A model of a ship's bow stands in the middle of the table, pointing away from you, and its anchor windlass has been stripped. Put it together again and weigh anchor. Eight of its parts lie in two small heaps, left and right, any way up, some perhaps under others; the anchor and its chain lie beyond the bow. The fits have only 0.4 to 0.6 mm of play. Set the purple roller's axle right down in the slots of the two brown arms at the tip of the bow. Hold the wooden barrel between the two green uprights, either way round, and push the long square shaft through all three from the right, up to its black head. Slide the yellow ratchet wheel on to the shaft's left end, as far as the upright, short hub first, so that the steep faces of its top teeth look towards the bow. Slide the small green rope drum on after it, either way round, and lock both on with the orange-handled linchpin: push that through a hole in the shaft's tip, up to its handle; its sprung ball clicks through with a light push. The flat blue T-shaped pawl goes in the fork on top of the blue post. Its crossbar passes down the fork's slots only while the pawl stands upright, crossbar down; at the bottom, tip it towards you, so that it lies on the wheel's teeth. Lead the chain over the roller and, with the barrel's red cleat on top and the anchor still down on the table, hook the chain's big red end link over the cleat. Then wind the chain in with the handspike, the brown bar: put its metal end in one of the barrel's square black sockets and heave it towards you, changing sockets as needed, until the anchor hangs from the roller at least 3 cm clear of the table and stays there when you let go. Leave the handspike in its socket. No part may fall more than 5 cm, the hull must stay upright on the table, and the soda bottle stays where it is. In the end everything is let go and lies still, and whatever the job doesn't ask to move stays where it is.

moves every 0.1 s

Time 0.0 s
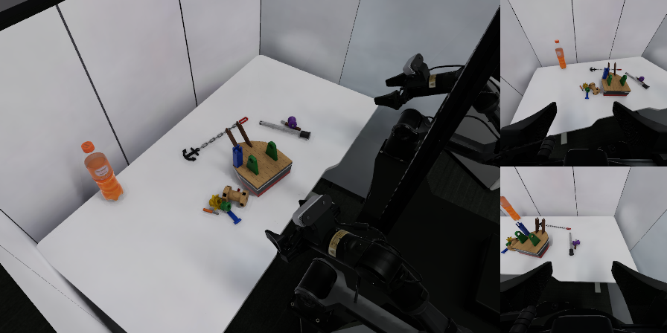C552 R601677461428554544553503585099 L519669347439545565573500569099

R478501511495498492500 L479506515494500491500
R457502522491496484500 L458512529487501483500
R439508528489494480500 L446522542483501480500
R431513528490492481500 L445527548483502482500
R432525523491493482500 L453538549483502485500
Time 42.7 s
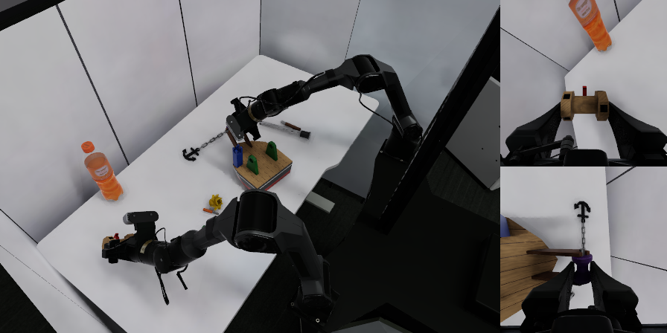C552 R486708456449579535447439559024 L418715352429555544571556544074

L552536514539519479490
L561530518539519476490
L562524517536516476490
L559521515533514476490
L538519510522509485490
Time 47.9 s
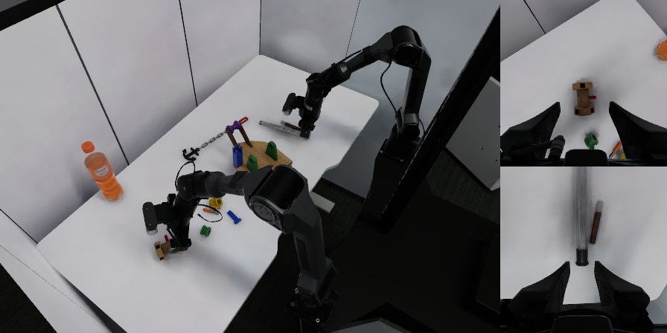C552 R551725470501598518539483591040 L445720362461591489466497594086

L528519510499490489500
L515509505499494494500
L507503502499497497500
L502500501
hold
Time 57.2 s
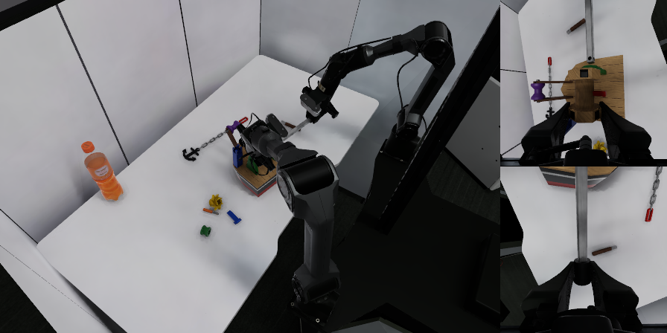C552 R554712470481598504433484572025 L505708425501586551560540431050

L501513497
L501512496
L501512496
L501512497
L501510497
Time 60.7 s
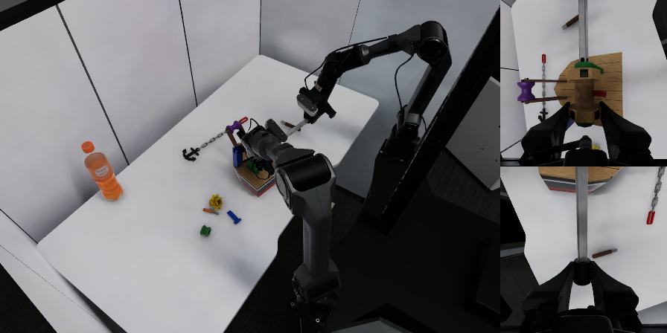C552 R552712469483598502433487573025 L506713424502587549562538431050

R500499496501500501490
R499497497503501503490
R498498499501501502490
R497499501
R497500501498500500490
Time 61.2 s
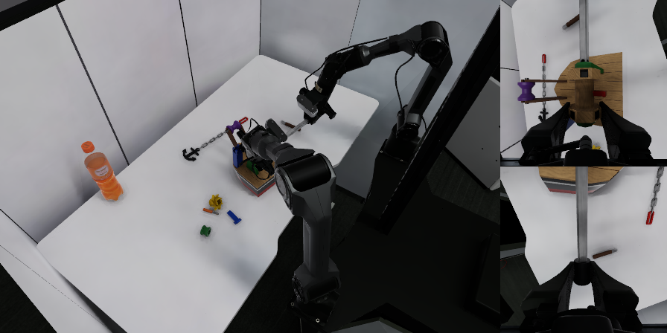C552 R551712468482598503433486573025 L506713425502587549562538431050

R497502500497500498490
R497501499499500500490
R499500497500501501490
R500499497501501502490
R500499498502501502490
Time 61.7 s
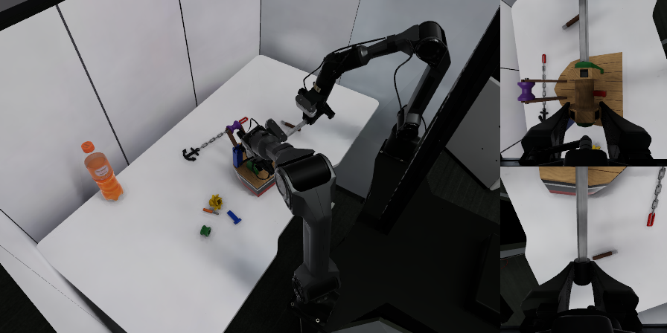C552 R551712467483599502433487573025 L506713425502587549562538431050

R500499499501501502490
R499499501500501501490
hold
hold
R499499500
hold
R500500500
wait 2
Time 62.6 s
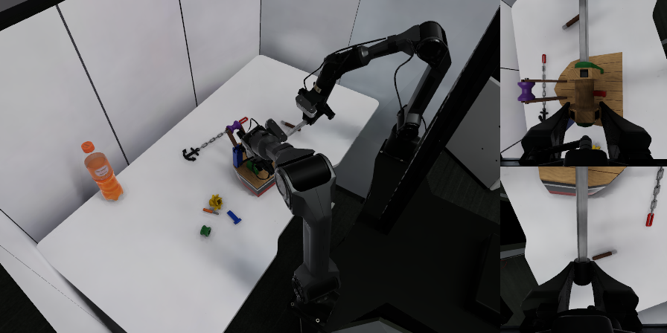C552 R551712467482598503433486573025 L506713425502587549562538431050

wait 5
R498500498
R496501496
R495501496
R494501495500500499490
R492501494
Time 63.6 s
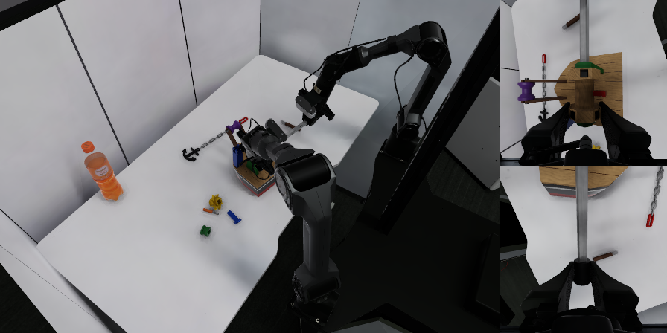C552 R550712466482598503434486573025 L506713425502587549562538431050

R492501495
R491501493
R500500500
hold
hold
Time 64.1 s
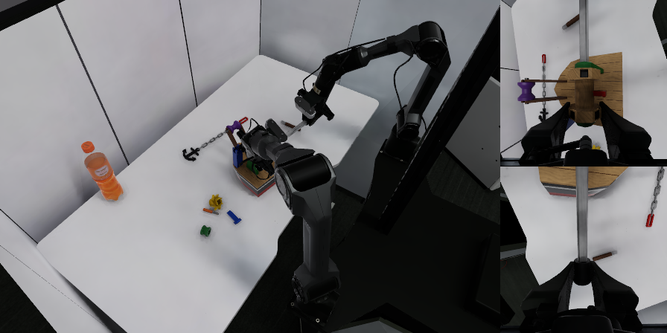C552 R550712466483598504433486573025 L506713425502587549562538431050

hold
R498501499
R497502499499500501490
R497502498
R496501497
R496501497 L502500500501501500490
R496501498 L503499500
R496501498 L502499500502501502490
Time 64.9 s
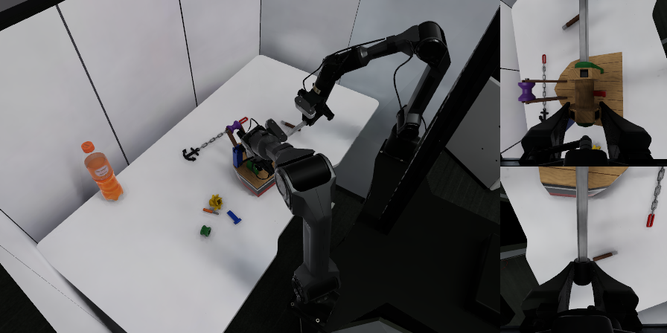C552 R550712466483599503433486573025 L505713425502587550562538431050

R495501498 L501499501503500503490
R496501498 L500501501500500500490
R495501498 L499502501497500496490
R496501498 L500502500497500496490
R496501498 L503502500498500497490
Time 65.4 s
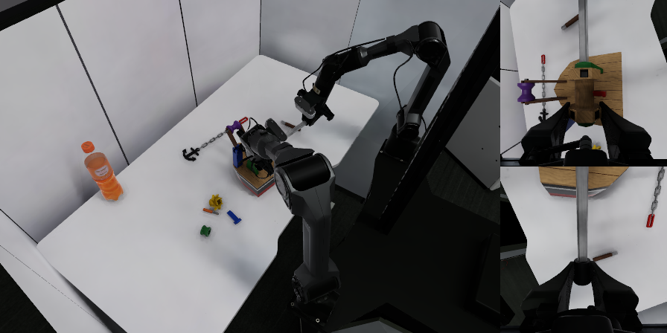C552 R550712466483598503433486573025 L505713425503587549561537430050

R496501498 L504501500502500500490
R498500499 L503501500504500503490
L500501499502499502490
R501499502 L499501500500499500490
R501499502
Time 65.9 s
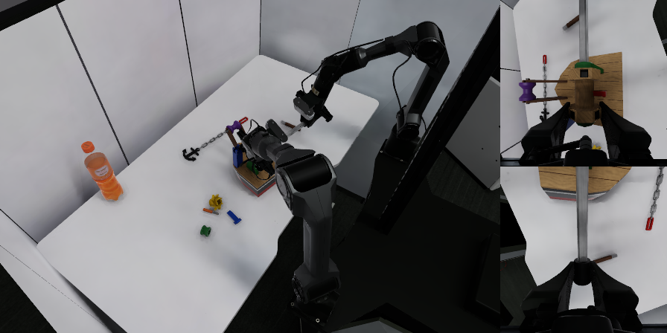C552 R548713465482598502433486573025 L506713424501586550561539431050

R501499502
R502499502
R501499501
hold
hold
hold
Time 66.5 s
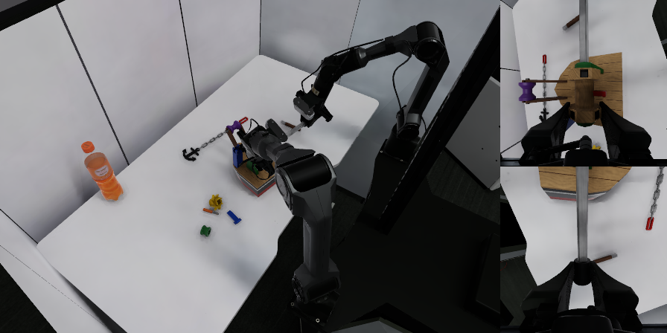C552 R549712465482598502433486573025 L506713424502587550562538431050

R499500498
R497500496
R495500495
R493500495
R492500494
R492500494
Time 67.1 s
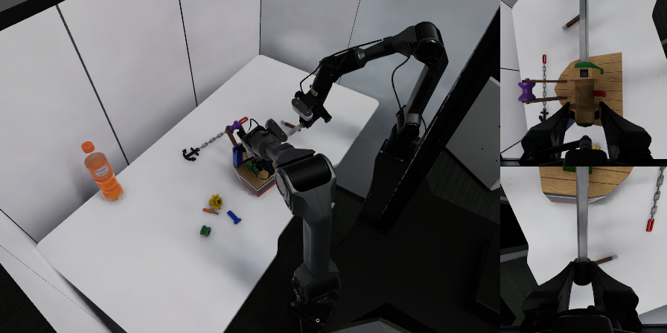C552 R547712464483599502433487573025 L506713424502587550562538431050

R492500494
R500500500
R500500500500500500490
hold
hold
R497501497 L500500500500500500514
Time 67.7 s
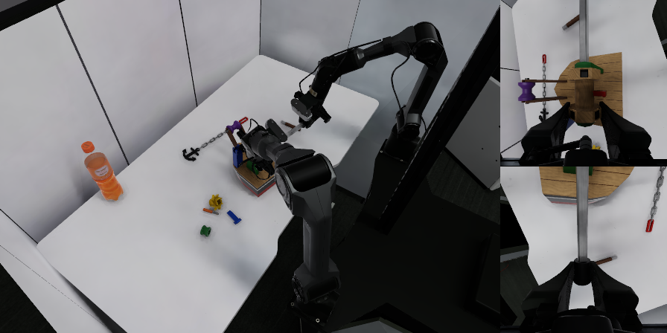C552 R547712463483599503433487573025 L506713424502587550562538431051

R495501496 L500500500500500500514
R493501495500499501490 L500500500500500500510
R492501494
R492501494
R492501494
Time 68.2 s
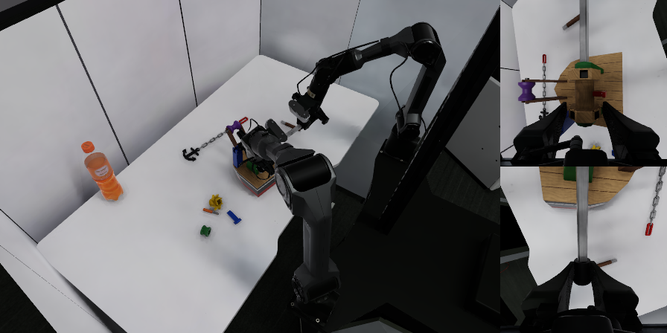C552 R545712461483599502433487573025 L506713425502587550562538431062

R492501494
R492501494
R493501494
R493500494
R493500494
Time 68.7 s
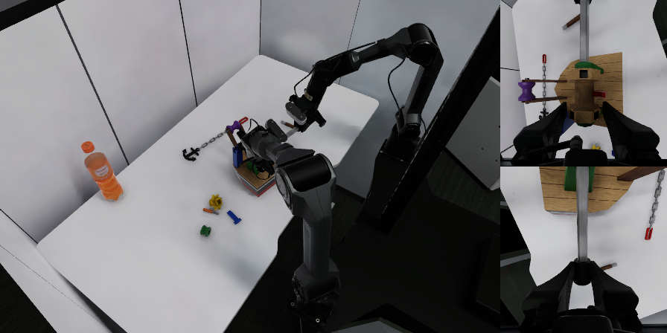C552 R542712459483598502434487574025 L506713425502587550562538431062

R493500495
R493500495
R493500495
R494500495
R494500495
